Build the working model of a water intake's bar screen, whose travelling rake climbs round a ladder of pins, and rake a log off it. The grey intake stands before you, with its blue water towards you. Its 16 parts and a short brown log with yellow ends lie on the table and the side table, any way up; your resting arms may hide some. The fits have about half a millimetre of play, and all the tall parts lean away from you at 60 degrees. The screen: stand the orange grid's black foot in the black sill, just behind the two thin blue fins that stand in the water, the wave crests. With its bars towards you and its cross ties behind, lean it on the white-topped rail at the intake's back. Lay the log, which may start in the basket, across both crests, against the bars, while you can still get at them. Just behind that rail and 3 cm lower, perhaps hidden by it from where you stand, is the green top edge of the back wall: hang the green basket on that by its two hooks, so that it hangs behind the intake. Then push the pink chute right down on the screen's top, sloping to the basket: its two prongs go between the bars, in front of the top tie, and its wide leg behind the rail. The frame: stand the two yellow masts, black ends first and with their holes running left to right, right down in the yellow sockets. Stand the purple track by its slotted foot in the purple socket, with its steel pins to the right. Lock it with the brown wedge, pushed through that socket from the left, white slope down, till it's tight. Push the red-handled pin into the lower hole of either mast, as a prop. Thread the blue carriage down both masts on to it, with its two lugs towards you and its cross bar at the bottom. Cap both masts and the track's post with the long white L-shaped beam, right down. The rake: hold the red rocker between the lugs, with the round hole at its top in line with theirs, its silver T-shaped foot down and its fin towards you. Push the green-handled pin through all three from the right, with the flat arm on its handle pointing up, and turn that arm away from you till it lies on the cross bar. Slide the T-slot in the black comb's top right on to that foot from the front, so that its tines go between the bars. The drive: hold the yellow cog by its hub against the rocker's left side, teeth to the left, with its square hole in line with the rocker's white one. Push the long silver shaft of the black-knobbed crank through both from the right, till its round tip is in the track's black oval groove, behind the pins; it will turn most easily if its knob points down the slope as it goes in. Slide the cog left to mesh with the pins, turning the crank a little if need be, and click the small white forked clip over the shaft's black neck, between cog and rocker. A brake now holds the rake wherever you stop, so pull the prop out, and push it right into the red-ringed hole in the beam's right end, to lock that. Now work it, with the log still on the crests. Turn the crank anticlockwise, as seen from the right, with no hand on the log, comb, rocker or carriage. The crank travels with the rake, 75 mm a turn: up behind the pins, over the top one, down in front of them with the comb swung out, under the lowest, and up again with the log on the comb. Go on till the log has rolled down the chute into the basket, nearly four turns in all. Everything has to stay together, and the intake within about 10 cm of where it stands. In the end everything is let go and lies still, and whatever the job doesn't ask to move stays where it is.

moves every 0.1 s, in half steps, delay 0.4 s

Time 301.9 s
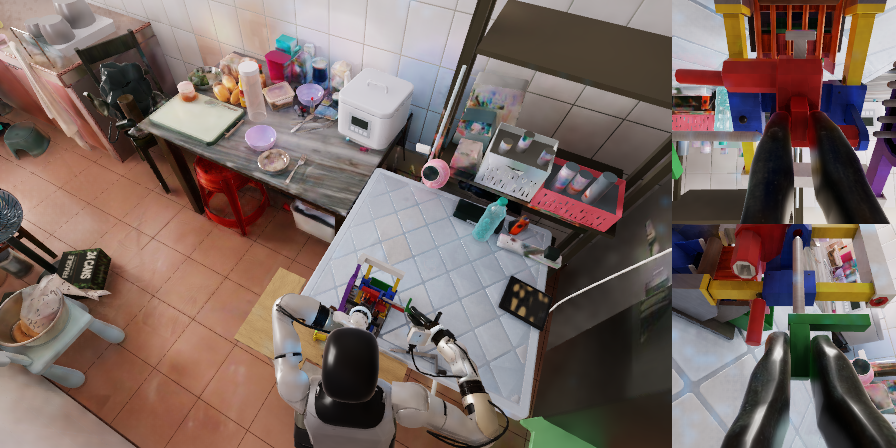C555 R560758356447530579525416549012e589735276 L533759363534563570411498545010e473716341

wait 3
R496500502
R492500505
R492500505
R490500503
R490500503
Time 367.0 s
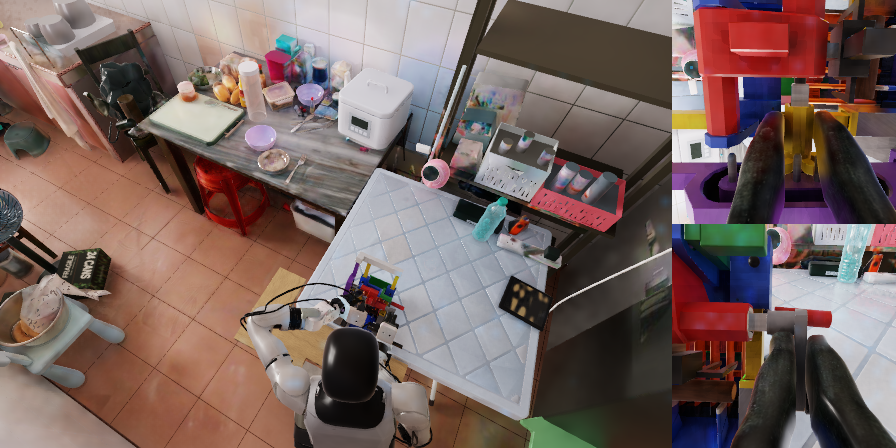C555 R550769358542508590591499458007e556767278 L524766372565556551474580445017e455726336

R492500503
R494500503
R494500501
R496500500
hold
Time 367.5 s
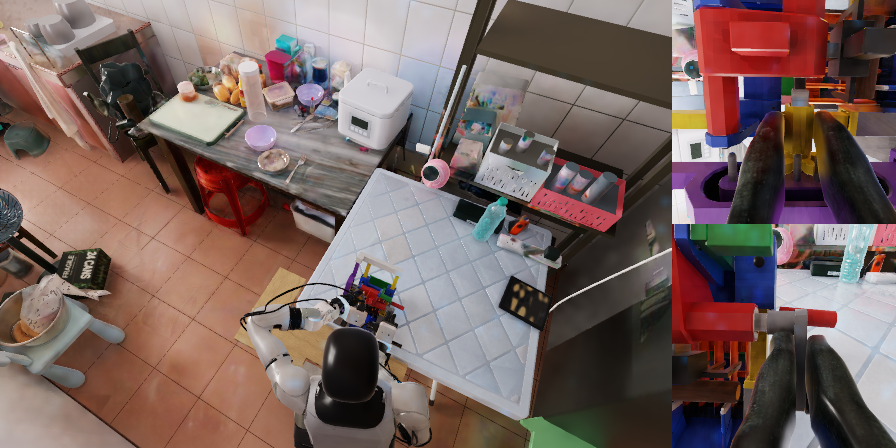C555 R549769359542508591591500458007e556767279 L523766372565556551474580445017e455726335

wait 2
L498500502500500502514
R500498498500500498494 L498500502500500502511
L495494494500500500508
R500500500 L494488482
R498500500496500500494 L492482475
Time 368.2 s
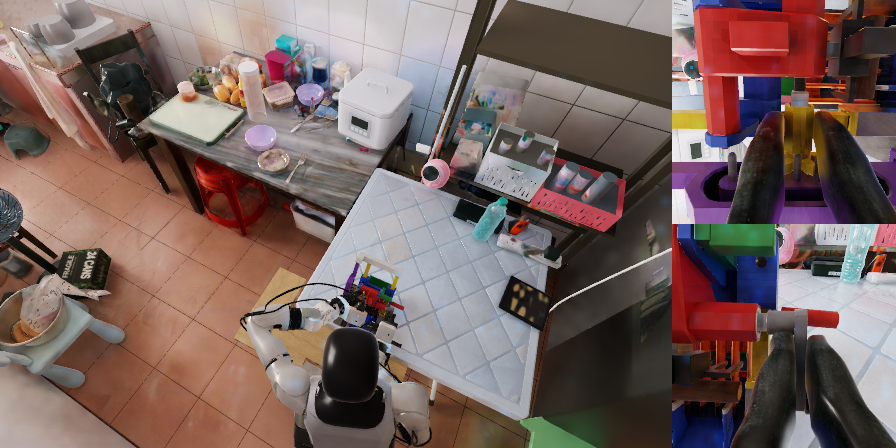C555 R549769359541508591591499459007e556767279 L523766372565556551474580445018e454726335

R498500500494500503494 L493478469
L505484469
R498502502502500500494 L509488467498508496500
R498500504506500497494 L513490465496508496500
R498500504508502495494 L514488460496510496500
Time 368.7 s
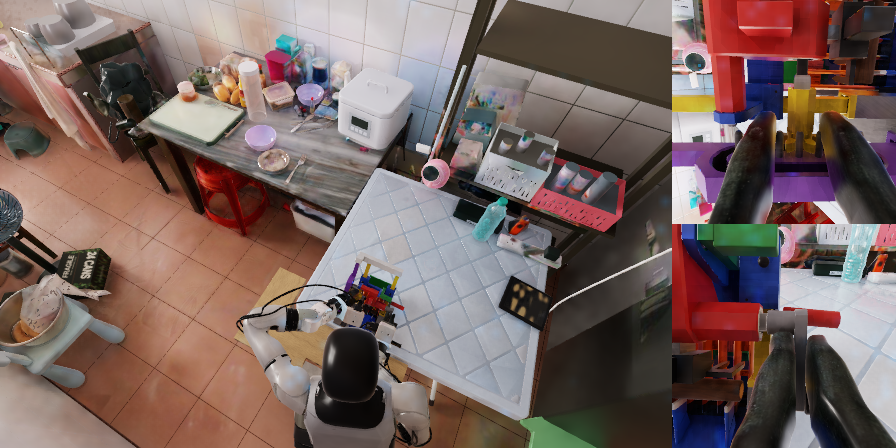C555 R548769359541509591591499459007e556767279 L520764372562557554474580446027e452724334

R498498504508500495494 L518490460496512496500
R500498502506500495494 L521494464496512496500
R498498502498500500494 L523498470493512495500
R496498502490500503494 L525500471493512495500
R494498503496500500494 L526500473493514495500
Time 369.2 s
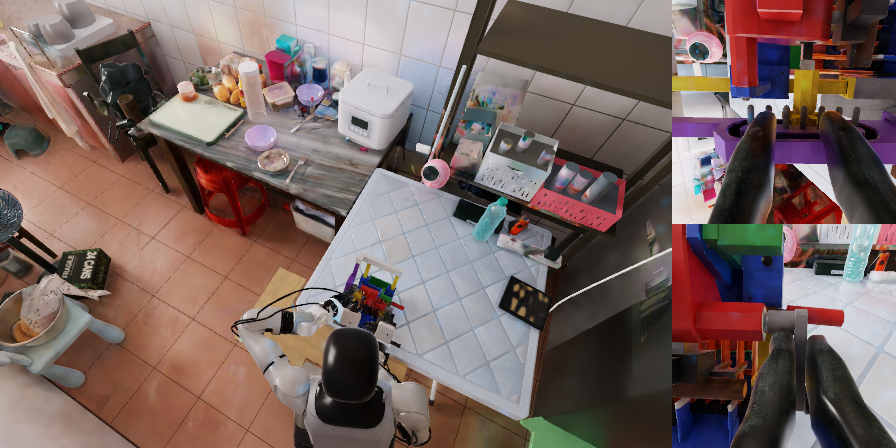C555 R548770359541508591591500459007e556767279 L516761370560557557476580446027e450722332

R494500505506500497494 L526502473496514496500
R496498504506500497494 L526502473496514496500
R494498503500500498494 L518502478496510498500
R496498502 L513502485498506498500
R498498502 L505502491
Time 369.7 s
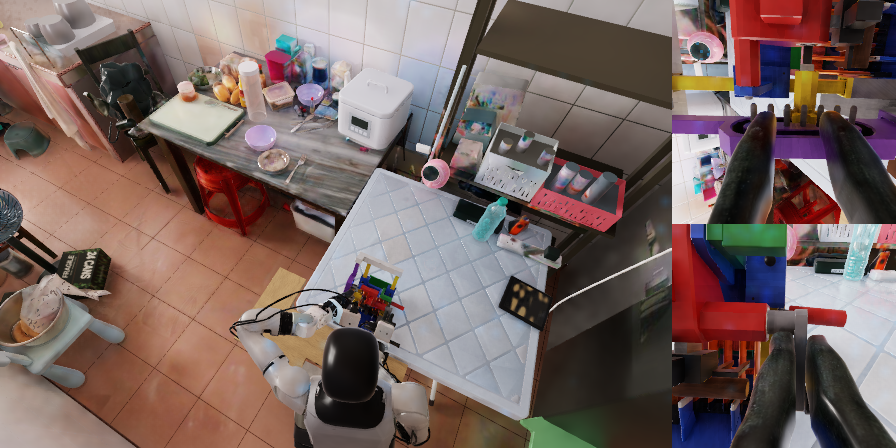C555 R547770359541509591591500459007e555767279 L516760369560556556476580446027e449722332

R500498502 L502502496
R504498502500500498494
R504498502
hold
hold
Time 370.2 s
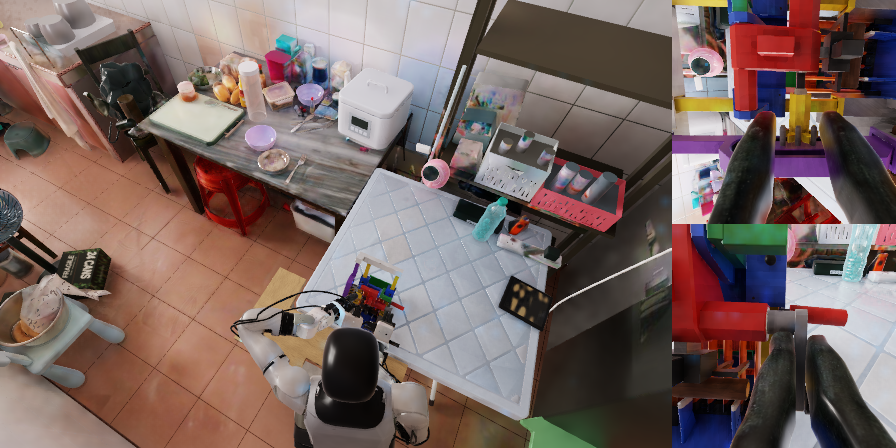C555 R547770359541508591591499459007e555767280 L519760366564556553474580446027e450722332

hold
R500500500 L499498488488504501519
R500500498 L498496476476506500519
R500500498500500500514 L501496464466510501510
R500500498500500500507 L502498458460512500500
R499492492 L502512456458512500500
R502486484 L502522456458510498500
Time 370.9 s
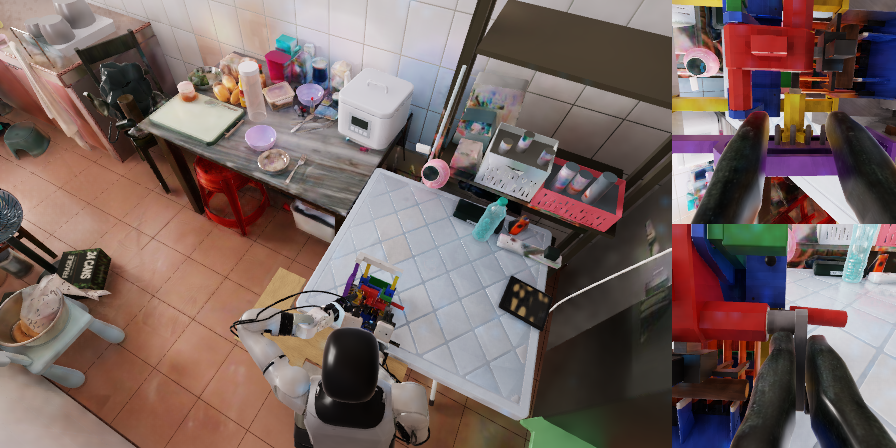C555 R547769359541508591591499459007e555767279 L519761365564559550474577443040e449722332

R500478478 L504530453460510498500
R498474478504506500500 L500532454460510500500
R516476476504506500500 L500532454458510500500
R532482477504506500500 L499534452458510500500
R556486471504506500500 L501536450458510500500
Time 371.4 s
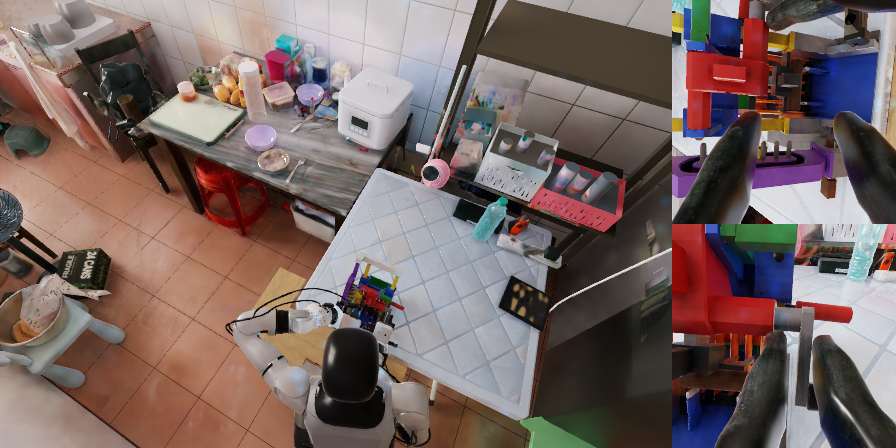C555 R545770358539510592592498461014e556767278 L519764356567570525468558425045e447720330

R569490469504508502500 L501538450458510500500
R554484481504502500526 L501548452456510502500
R534478495503496494526 L500556456456510502500
R520474504499486486514 L500564460458510504500
R520478504496482480500 L499562464464510503500
